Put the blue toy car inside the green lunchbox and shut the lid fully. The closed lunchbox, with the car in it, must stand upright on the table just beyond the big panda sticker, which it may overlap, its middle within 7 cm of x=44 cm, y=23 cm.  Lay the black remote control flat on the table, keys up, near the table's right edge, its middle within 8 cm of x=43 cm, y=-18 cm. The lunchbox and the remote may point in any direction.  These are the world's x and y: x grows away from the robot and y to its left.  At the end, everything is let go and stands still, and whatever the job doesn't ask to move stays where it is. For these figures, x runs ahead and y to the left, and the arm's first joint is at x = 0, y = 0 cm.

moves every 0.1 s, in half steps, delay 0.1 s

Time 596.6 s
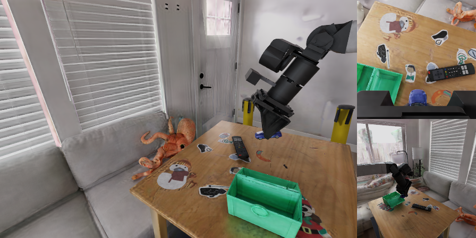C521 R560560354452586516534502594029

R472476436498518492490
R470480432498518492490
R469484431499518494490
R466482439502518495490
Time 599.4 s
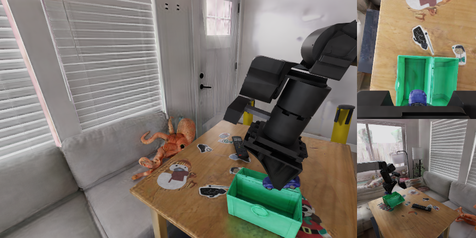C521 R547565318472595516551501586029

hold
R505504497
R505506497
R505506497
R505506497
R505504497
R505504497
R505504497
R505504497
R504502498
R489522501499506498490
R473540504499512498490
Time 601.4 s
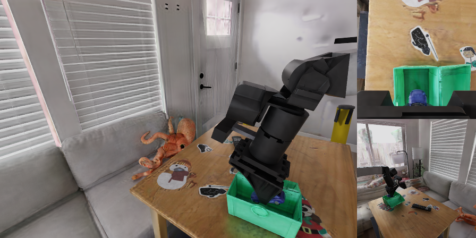C521 R543577318476596517557500582029

R485518505503500507490
R485518505503500507490
R483514506503500507490
R481504507504500509490
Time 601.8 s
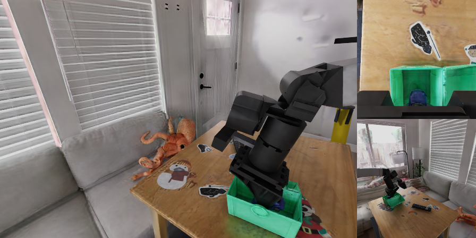C521 R543581318477596517557500582029

R482498509504500509490
R487498506503500507490
R489496505503500505490
R489496505
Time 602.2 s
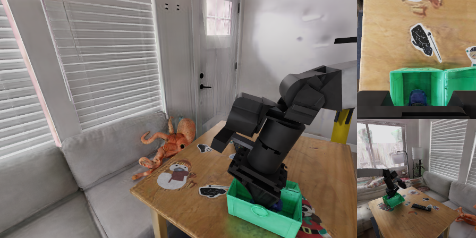C521 R542582318475595517557500582029

R489494505503500505490
R491494504
R493494503
R496496502
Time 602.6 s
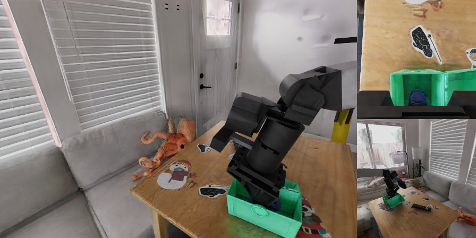C521 R541582319473595518557500582029

hold
hold
R502496499
R502496499
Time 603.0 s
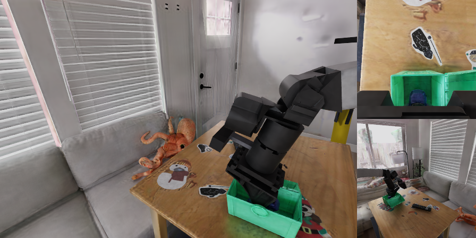C521 R541582319473595518557500582029

R500496500
R500496500
R500494500
R500494500
R500496500
R500496500500500500514
R500494500500500500512
R500496500500500500510
hold
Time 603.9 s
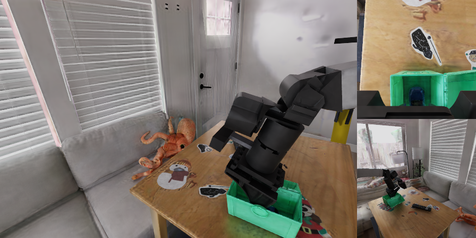C521 R541582319473595519557500582041

hold
hold
hold
hold
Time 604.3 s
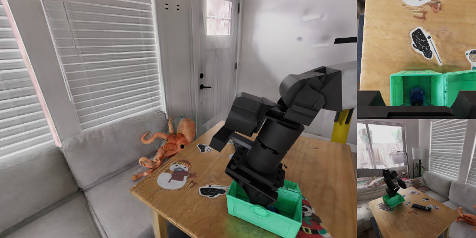C521 R541582319474595518557500582040

hold
hold
hold
hold
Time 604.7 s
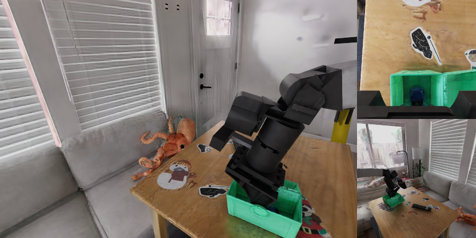C521 R541581319473595518557500582040

hold
R506468495498500501491
R513434490498500501491
R519406484
R525390482
R529410491497502508500
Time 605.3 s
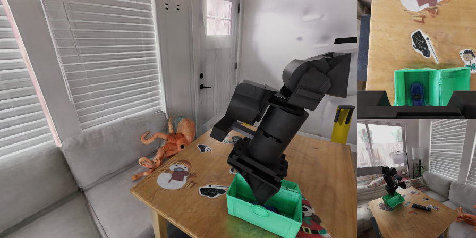C521 R542572318473594519557500582031

R531438501494504512500
R539462517490506520500
R540478532488508530500
R536482552487512542500
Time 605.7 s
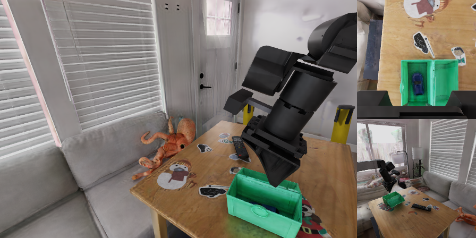C521 R549563317467593515558507581031

R524472560489512552500
R510468559491510560500
R503472554492506563500
R503486549490506562500
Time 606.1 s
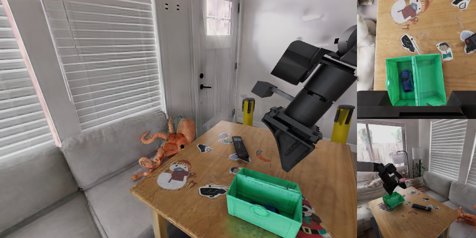C521 R557561326450586513562525574031

R503498549490506562500
R506512550491506560500
R507520548493504559500
R503522543494504554500
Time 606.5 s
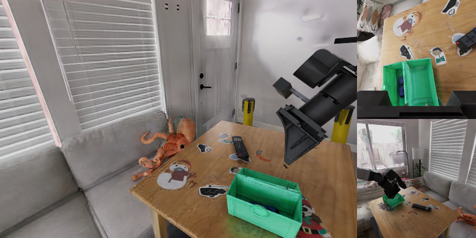C521 R563567333432572510559546567031

R497518537497502550500
R492510530501500544500
R488496521504498531500
R491500518503498525500
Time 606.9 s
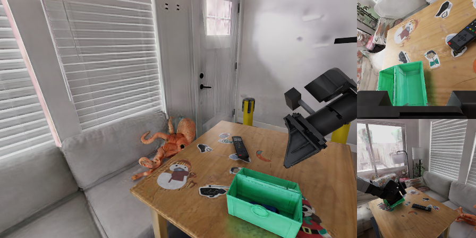C521 R565571338420560510551558564031

R495510513501500521500
R505526511499500516500
R511534508496502511500
R509532509495502509500
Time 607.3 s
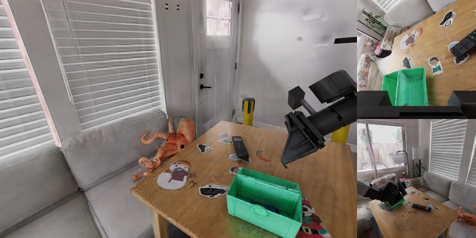C521 R564571340415552511546561565031

R508534507495502509500
R510538506495502509500
R512538506494502507500
R509532505495500504500
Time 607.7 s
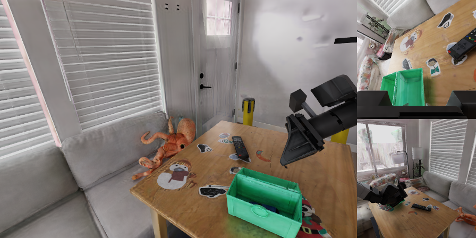C521 R564573341414549512544563564031

R505524502
R504522500
R506522499
R506522499
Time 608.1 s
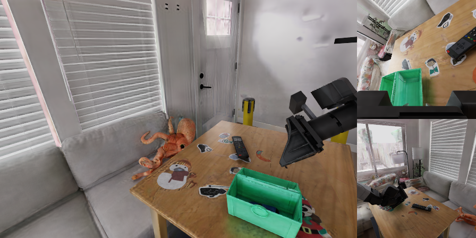C521 R564573341413547511543564564031

R508524498
R508518498
R504508498
hold
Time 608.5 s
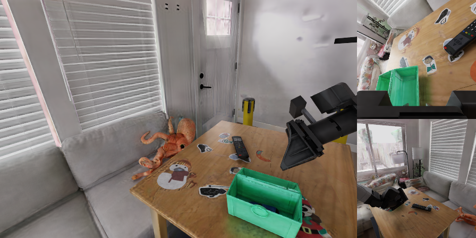C521 R565576341413548510544565563031

R498496501
hold
hold
hold
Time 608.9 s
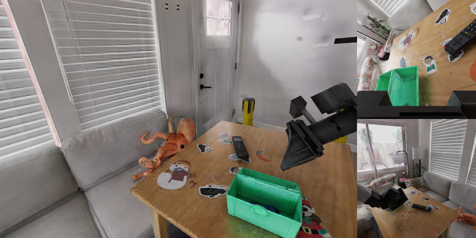C521 R565576341413548511543564563031

R483506506500500500493
R468514511500498500493
R459518515
R465508515
R467500509
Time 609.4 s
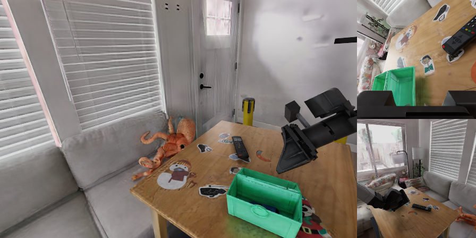C521 R562581342413549508543566562025

R469496508505500502500
R469498510505500502500
R470502507
R474504506505502502500
